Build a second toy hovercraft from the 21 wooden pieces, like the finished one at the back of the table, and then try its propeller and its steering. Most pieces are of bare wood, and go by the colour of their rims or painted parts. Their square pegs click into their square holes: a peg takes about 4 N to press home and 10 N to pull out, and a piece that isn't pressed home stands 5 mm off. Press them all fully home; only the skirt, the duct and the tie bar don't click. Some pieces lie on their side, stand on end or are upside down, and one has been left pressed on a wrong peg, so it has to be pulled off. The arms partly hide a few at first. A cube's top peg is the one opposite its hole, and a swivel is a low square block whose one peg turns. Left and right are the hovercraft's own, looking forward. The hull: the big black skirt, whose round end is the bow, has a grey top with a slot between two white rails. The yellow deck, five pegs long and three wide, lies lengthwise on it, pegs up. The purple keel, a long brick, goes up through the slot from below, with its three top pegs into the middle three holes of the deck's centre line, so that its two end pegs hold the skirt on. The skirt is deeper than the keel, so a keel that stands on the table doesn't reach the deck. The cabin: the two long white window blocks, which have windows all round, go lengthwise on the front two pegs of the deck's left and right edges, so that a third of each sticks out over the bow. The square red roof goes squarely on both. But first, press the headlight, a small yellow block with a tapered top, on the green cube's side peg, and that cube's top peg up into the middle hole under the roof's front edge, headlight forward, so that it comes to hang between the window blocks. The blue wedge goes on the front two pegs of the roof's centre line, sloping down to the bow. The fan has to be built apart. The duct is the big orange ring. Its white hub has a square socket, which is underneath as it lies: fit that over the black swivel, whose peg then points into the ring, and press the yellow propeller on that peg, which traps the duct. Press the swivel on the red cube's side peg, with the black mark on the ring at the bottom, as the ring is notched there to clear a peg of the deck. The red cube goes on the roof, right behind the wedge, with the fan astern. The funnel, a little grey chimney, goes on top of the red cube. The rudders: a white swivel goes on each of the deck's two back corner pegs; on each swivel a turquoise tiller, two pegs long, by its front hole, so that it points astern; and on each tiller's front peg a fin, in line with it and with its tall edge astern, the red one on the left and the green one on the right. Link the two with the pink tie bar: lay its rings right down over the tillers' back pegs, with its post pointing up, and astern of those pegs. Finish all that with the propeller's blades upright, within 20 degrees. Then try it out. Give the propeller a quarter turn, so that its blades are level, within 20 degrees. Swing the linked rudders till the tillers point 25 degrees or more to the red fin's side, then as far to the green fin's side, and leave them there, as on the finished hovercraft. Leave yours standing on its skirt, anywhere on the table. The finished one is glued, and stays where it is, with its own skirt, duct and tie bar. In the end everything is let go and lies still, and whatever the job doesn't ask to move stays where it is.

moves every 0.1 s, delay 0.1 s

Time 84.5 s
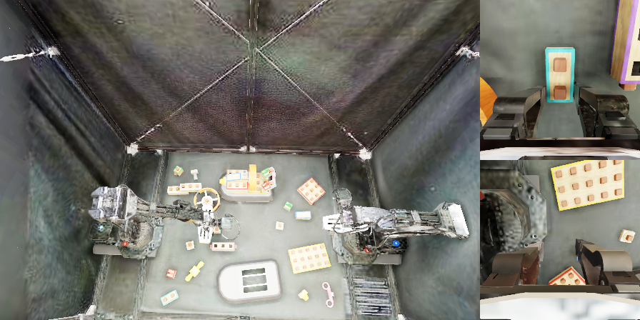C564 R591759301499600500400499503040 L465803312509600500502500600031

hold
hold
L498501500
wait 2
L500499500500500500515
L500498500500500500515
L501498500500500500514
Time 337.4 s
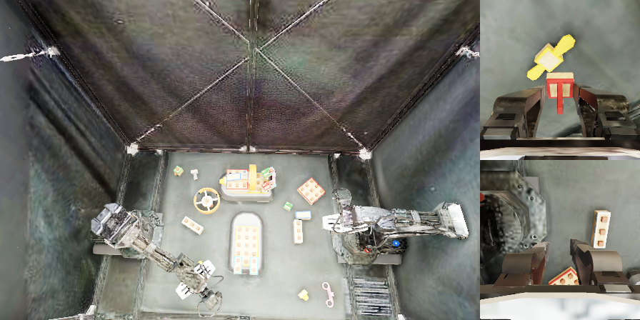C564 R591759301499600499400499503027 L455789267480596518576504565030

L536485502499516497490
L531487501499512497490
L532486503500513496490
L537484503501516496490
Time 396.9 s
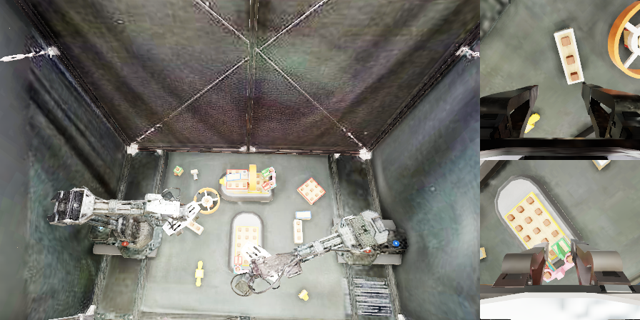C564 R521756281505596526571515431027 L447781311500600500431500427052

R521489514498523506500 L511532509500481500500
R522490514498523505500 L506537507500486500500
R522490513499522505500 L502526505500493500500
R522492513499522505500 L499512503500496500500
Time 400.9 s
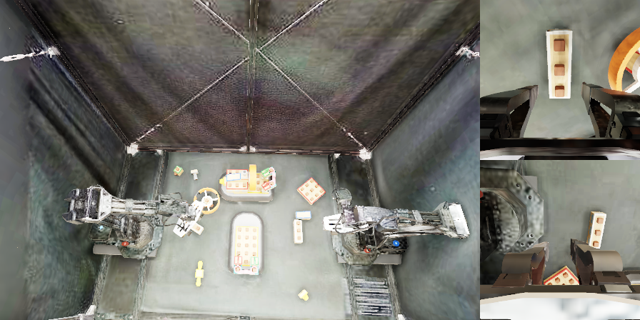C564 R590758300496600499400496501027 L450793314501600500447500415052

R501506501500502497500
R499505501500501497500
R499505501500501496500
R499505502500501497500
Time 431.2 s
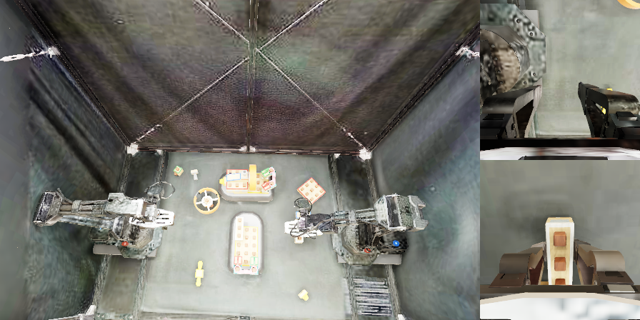C564 R564798306501600500400501506031 L423759305501600499400501503044

R464470503
R457477503
R470485502
R469486501
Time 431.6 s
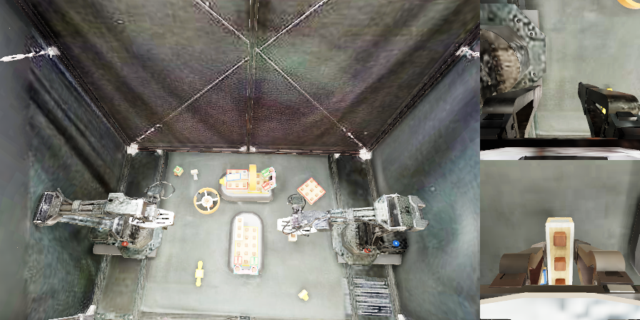C564 R554790306500600500400500506031 L423759305501600499400501503044

R463484502
R456482501500499503490
R468487501
R469487501
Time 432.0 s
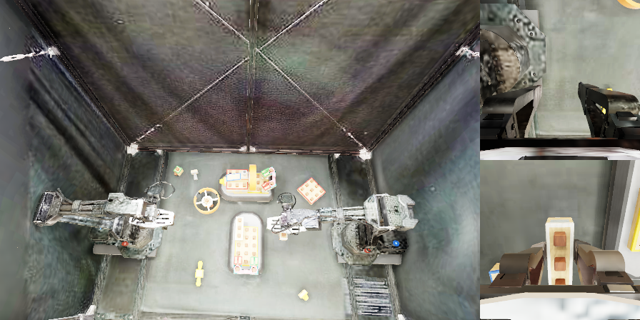C564 R543786307500600500400500505031 L423759305501600499400501503044

R463484501
R456481501
R468486500
R469486500
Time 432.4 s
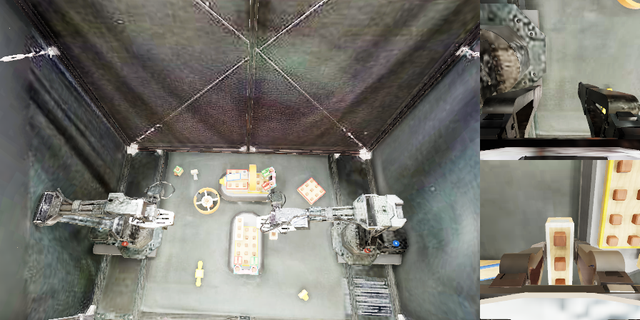C564 R533783307500600500400500505031 L423759305501600499400501503044

R467485499
R465484499
R469485500
R477487499
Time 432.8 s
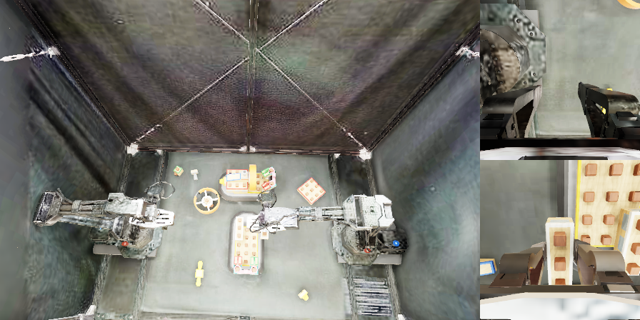C564 R523781306500600500400500505031 L423759305501600499400501503044

R482493499500500503490
R485498499500500503490
R486500499501500503490
R486499499501499503490
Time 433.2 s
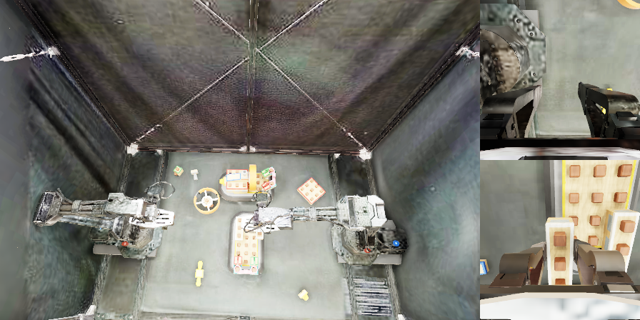C564 R520782306500600500400500506031 L423759305501600499400501503044

R487499499500499503490
R487498500500499503490
R489497499500499503490
R491495499500500503490
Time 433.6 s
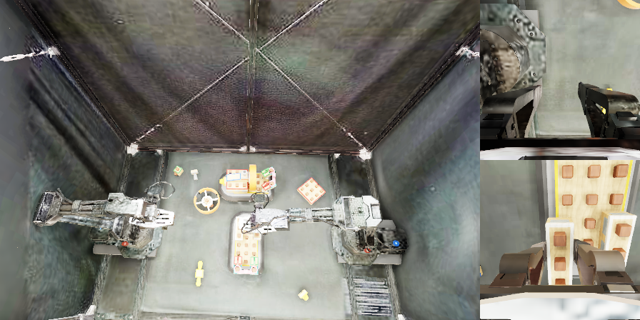C564 R517784306500600500400500506031 L423759305501600499400501503044

R492492498500499503490
R492491498500499503490
R493492497501499503490
R494491497501499503490
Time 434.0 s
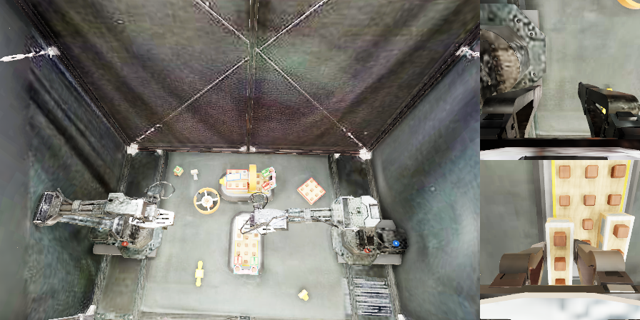C564 R517784306500600500400500506031 L423759305501600499400501503044

R494492498500499503490
R495492499
R494492500500500503490
R494491500500500503490
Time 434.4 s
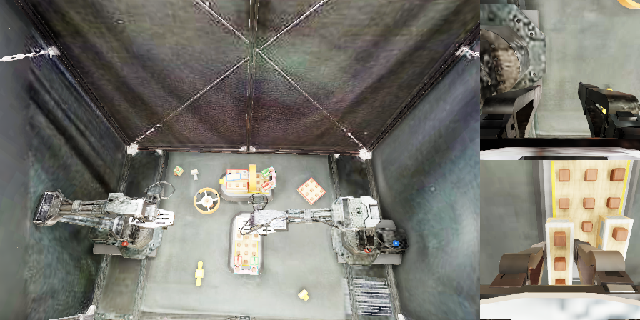C564 R517784305500600500400500506031 L423759305501600499400501503044

R496492500
R497494500
R498495500
R498495500
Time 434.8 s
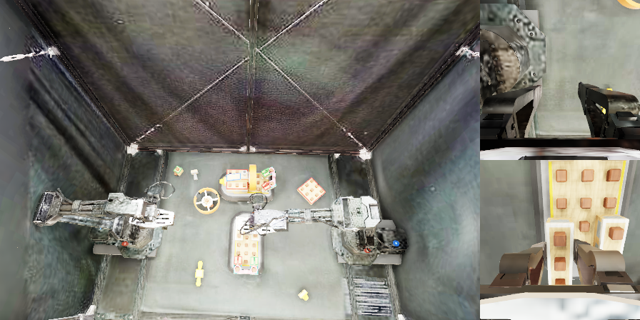C564 R516783305499600500400499506031 L423759305501600499400501503044

R499496500
R499498500
hold
hold
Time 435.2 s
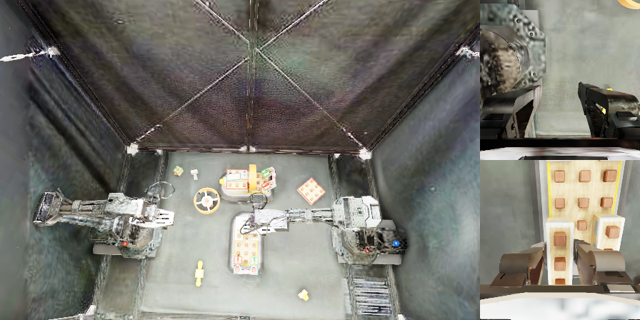C564 R515782305497600500400497506031 L423759305501600499400501503044

hold
R500501500
R498502500
R498502500
R498503500
R499504500
R500504501
R501505500
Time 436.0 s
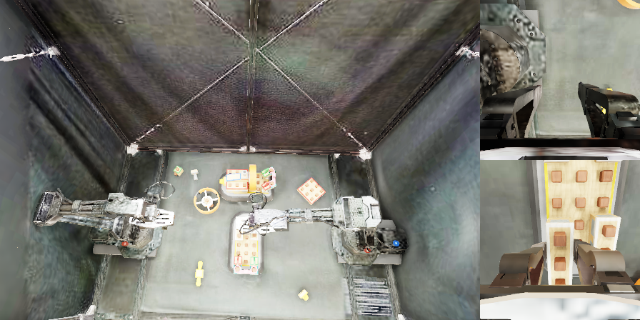C564 R515782305496600500400496506031 L423759305501600499400501503044

R501505500
R501505500
R501505501
R501503500
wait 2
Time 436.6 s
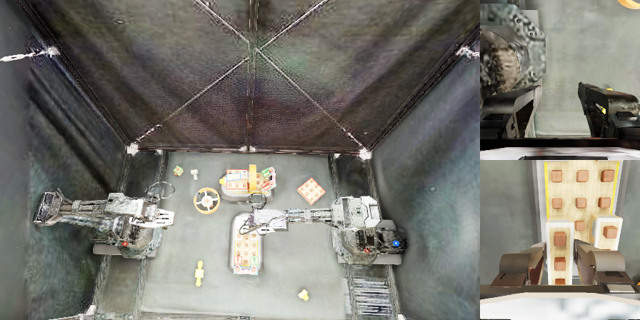C564 R515783305497600500400497506031 L423759305501600499400501503044

hold
R501501501
R502500499
R503501500
R503501500500499500490
R503501500
R503501500
R504501500
R503500500
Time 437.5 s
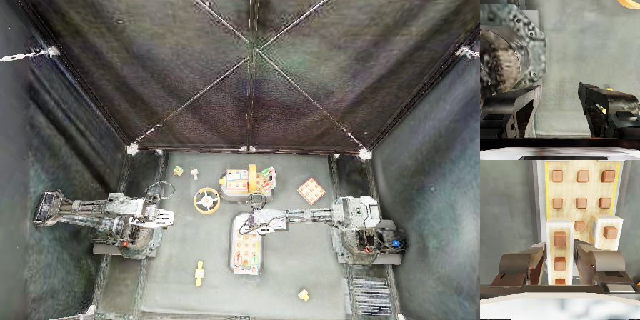C564 R515783305497600500400497505031 L423759305501600499400501503044

R502500500
hold
R500498500
R500497500
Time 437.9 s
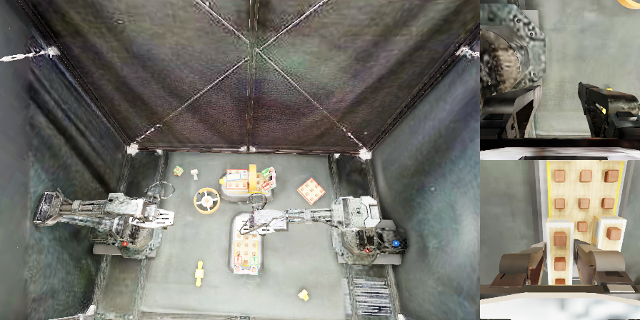C564 R515784305498600500400498505031 L423759305501600499400501503044

R500498500
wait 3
R500501500
R501503500
R501503500500500499490
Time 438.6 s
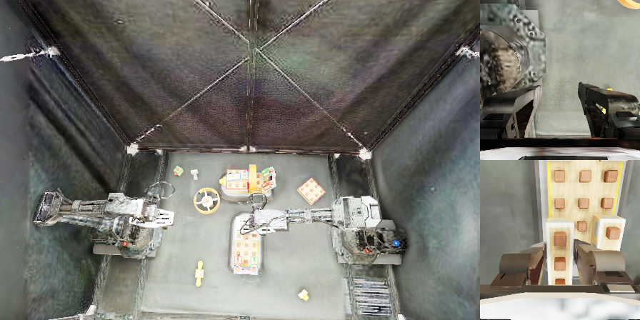C564 R516783305498600500400498505031 L423759305501600499400501503044

R500504500
R500505500500500499490
R500506500
R500506500
R500506500
R501506500
